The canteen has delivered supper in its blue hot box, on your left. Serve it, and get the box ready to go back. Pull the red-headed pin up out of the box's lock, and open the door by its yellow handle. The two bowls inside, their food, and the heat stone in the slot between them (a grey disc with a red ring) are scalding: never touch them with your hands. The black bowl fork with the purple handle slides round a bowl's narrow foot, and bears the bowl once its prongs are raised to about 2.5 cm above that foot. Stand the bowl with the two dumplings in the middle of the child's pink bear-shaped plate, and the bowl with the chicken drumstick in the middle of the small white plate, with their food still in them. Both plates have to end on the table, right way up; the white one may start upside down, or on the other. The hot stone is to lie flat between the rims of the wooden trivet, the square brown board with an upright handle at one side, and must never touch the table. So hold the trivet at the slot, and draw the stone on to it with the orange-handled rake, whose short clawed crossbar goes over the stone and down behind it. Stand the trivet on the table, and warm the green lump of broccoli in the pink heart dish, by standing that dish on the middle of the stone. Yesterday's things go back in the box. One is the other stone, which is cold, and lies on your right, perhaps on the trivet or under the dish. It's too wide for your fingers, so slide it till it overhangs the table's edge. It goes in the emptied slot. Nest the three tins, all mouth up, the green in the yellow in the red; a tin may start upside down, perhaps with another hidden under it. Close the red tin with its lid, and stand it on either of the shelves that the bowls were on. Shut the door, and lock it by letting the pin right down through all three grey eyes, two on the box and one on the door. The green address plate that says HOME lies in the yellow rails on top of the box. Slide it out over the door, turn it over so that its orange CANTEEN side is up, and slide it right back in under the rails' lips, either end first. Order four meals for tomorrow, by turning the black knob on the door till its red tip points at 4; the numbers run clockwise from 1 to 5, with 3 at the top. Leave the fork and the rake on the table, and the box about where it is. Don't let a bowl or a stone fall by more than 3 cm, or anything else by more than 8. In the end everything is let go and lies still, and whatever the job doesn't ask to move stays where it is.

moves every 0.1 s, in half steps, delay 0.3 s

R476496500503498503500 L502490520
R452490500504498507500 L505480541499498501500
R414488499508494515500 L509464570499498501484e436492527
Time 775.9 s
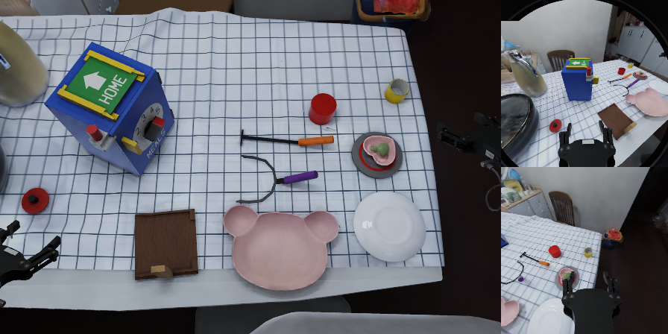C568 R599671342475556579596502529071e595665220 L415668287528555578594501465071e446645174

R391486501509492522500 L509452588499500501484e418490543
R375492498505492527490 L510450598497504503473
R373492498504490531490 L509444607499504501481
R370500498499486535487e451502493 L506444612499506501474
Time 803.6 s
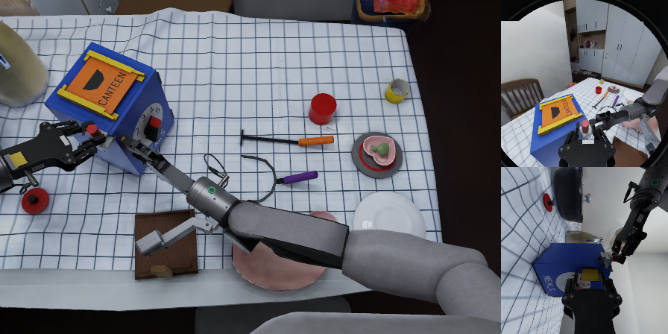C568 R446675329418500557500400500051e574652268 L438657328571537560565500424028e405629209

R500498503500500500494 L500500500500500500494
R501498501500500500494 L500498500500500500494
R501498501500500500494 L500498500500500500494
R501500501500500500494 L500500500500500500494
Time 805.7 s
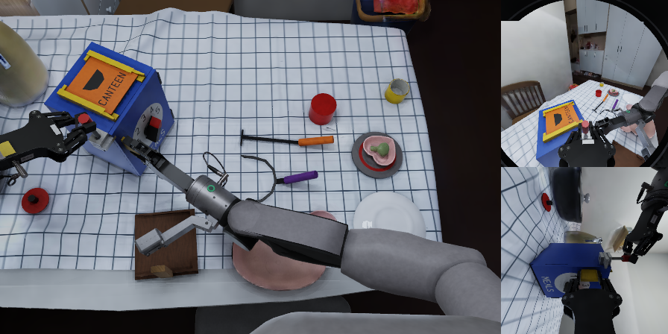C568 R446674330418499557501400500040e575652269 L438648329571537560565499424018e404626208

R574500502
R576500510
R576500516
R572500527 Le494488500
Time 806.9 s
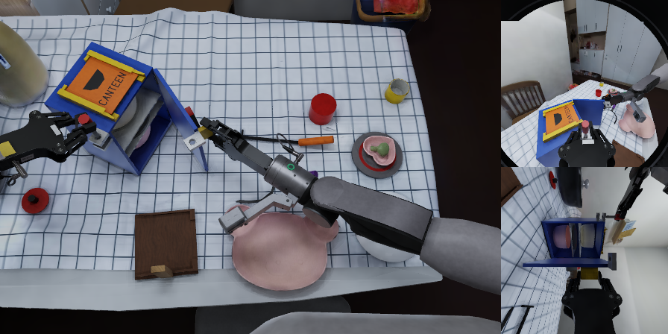C568 R481675341417499556501400500040e602646268 L438648329571537560565500424018e403623208

R512500529e494502500 L499532501
R503500513e496506496 L499528501
L500524500e499498501
L500514500e497494500
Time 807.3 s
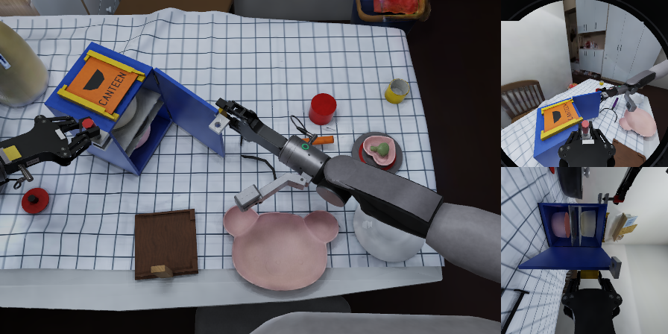C568 R487675351417500556500400500040e603644270 L438653329571537560565500424018e403624209

L499506499
hold
hold
hold
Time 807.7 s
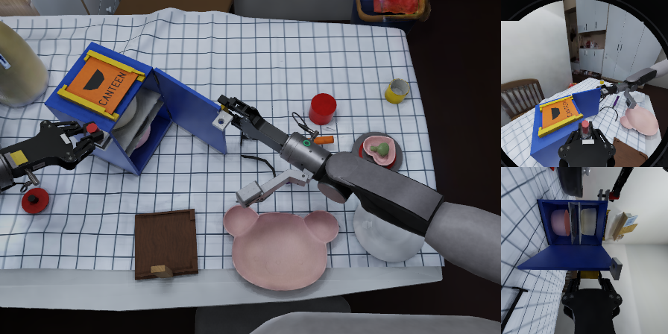C568 R488675352418500557500400500040e602645270 L438656329571537560565500424018e403624209

hold
R499500499500500500516 L499500501500500500516
R499500499500500500516 L500500500500500500516
R500500497500500500511 L500500500501500499511
R500502497
hold
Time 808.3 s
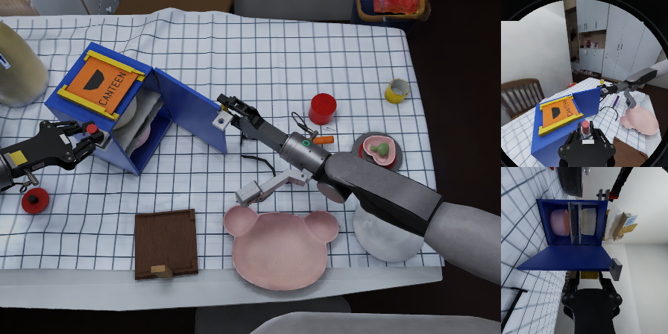C568 R488674352418499557501400500049e602645270 L438657329571537560565500424026e403624209

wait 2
R525502483 L485492486
R549500467 L468484473
R555504465 L465484472
R547506466 L470488476
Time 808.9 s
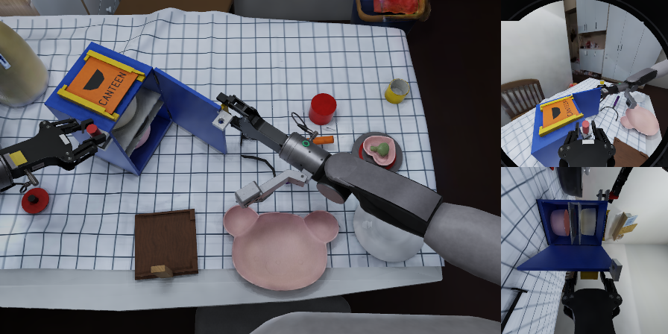C568 R488674351418499557501400499055e603645269 L437656328571537560565500424032e403624208

R515514468496504498495 L478492482
R485522471495508497495 L481496488e495482491
R453522453492512499494 L489500494e492480497
R440522441490518501494 L496504498
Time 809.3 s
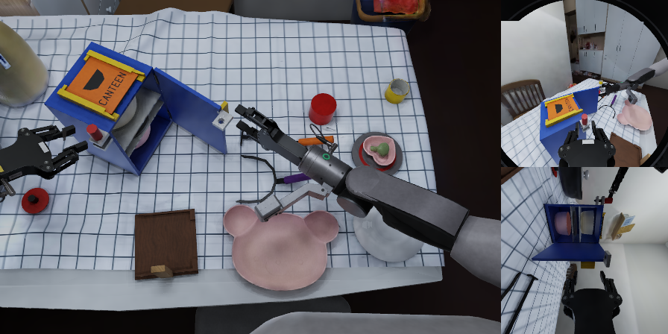C568 R497675345418500558500400500055e611644264 L431653323571536560565500424032e403623205

R436520455490522498494
R442520480490526495494
R450514510493526493494e429532496
R456516526494524490494 Le493482501
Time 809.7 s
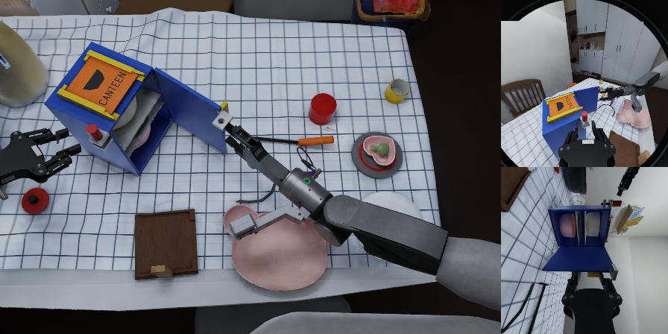C568 R489680338427505568498400505047e606649261 L430653322571536560565500424032e403621203

R480510534493516493494 Le493480501
R494502529497506497494
R515500538500504497494
R520500538500502500494
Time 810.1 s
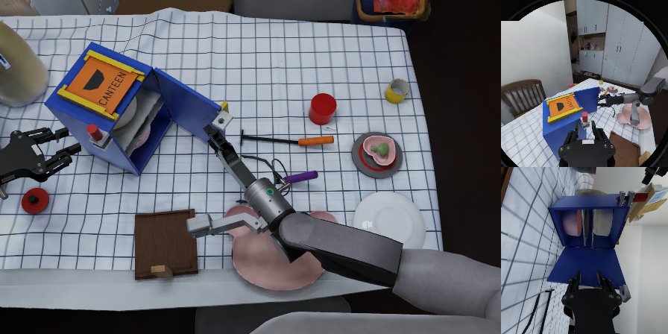C568 R481683340441513579493401511039e594655261 L430652322571536561565500424032e402619204

R523500544500502500494
R526504547501502499494
R523502547501500499494 Le496486501
R520504547501500499494 Le494484502
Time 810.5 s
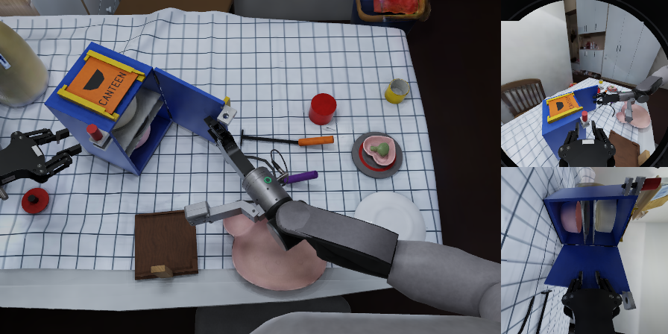C568 R482684347442514580493401512031e592654263 L430653322571537560565500424032e402618204

R516500539501502499494
R511500528500502500494
R502496514500500500494
R502498509500500500494
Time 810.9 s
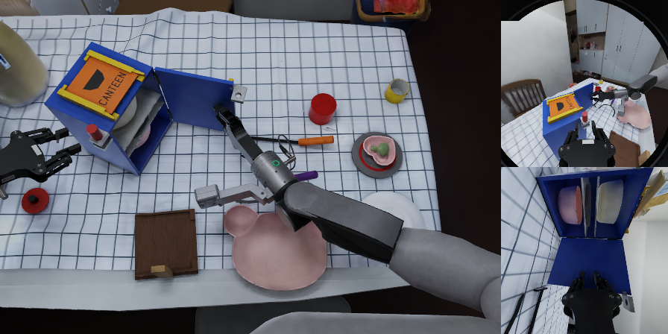C568 R485685355442514580492401511023e592652265 L430652322571536560565500424032e401616204

R501498504500500500494
R501498501500502500494
R501498501500502500495
R500498500500500500495
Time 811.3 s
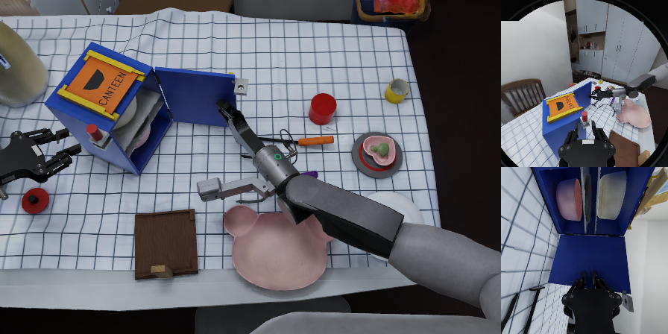C568 R486685357442514580492401512015e591652266 L430653322571537560565500424032e401616204

R500498500500498500495
R500498500500500500495
hold
hold
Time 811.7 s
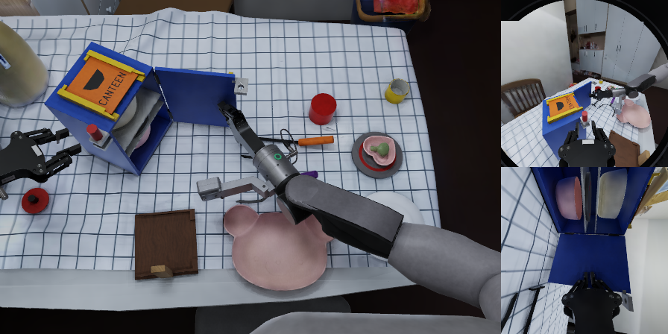C568 R486684357443514581492401512005e591652266 L430653322571537560565500424032e401616204

hold
hold
R508498476 L510480496504500496500
R518494452 L522458494508500491500
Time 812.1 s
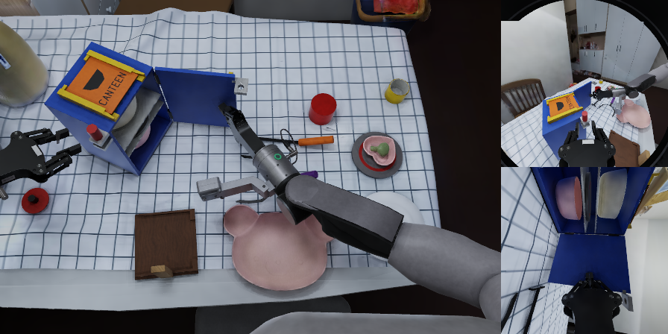C568 R486684358443514581492401512000e592652266 L430653322571537560565500424032e401617203

R522500440 L545436490511502485500
R522502443 L562424488514502480500
R525502456500494500500 L576434492513500478511
R530504468503490500500 L583452494508500479511
R555504462507486499513 L595476501503500482513
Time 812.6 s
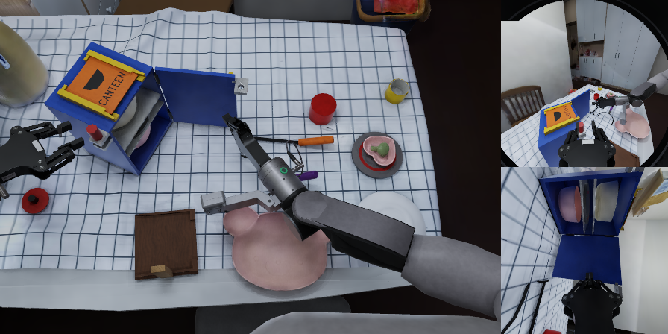C568 R489682349443513581492401511000e598652262 L436643321573527562565499424032e403619201

R568504447511480498513 L601496509500500484508
R589506437513478497526 L607522515496502490511
R596506431511476498518 L609540521495500491508
R601508429511474498524 L608556525493502495510
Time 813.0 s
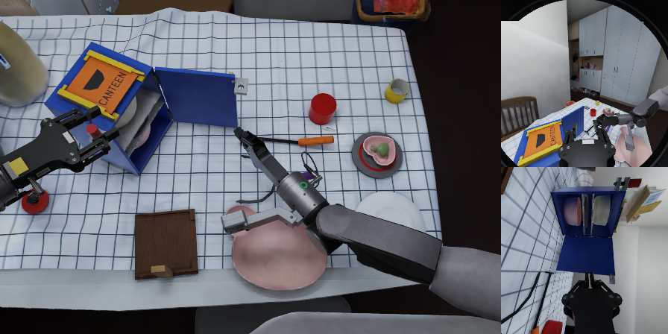C568 R497682340436510576492400506007e609650258 L452635322575514565566494425045e406624198

R601506429513474497516 L605562527493502501506
R602506431513476497523e568444450 L596566533494500502508
R602506431513476497516e558446454 L594566534494500502506
R603506432512476495521 L590570538496500504508
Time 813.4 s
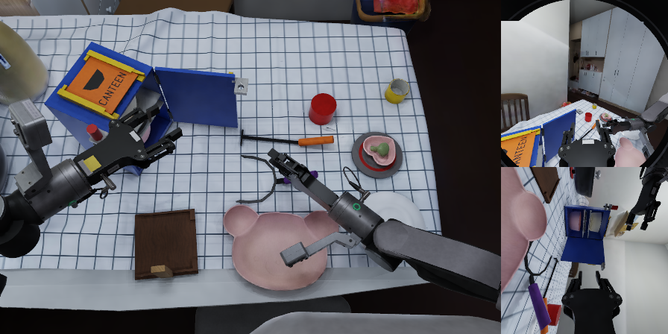C568 R515681326422502563492400494037e627640250 L472645327574513566567488427056e406628205

R604508437512476495514 L590568541496500504506e561582550
R604508437513476497510 L587570543496498504507e566578551
R603508435512478495500 L588566545498498504505
R593508445510480496500 L585570545498500504500
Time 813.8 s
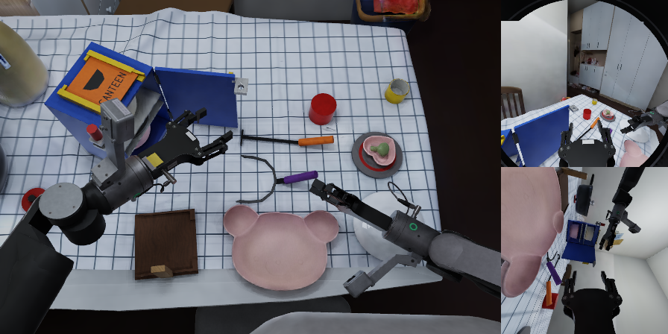C568 R534680311411497546494402482063e638629242 L490660335573519566568488428064e412640216

R582506451509482498500 L586572546498500504500
R561506467506488498500 L585570550500498506500
R547506477503492497500 L586568549502498506500
R529504485501494499500 L586566552502498506500
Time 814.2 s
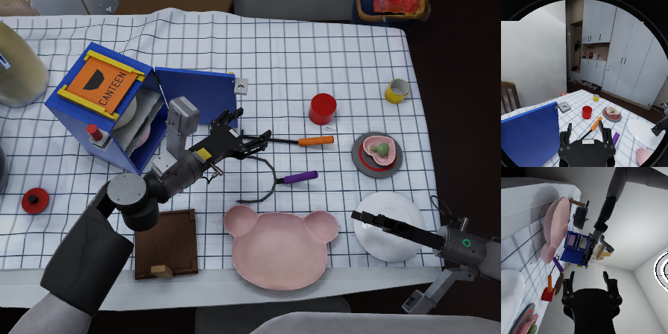C568 R551680299405494531497404472069e643621239 L505674342571523567570489429068e424652225

R522504489 L588566551502500506500
R512502495 L581554549505500506500e589516552
R506502498 L572548545504498504500e586510546
R504502499 L555534534503498500500
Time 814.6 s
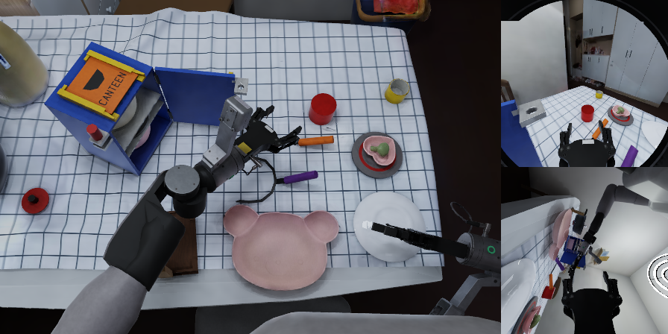C568 R560680293403494523499405469069e644618237 L523691354568526569572494431068e441659238

L540524526504500502500
Re499506490 L526516517
Re501506489 L521508511
L512502505
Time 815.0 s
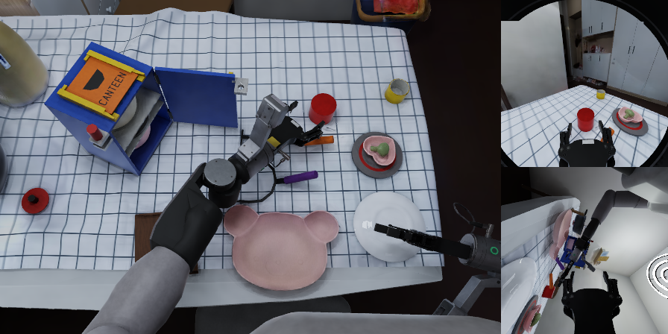C568 R561680293403494523499405469069e644618237 L535700362566526570573498432068e455661246

L507498502
L506498500
L506498500
L506498500
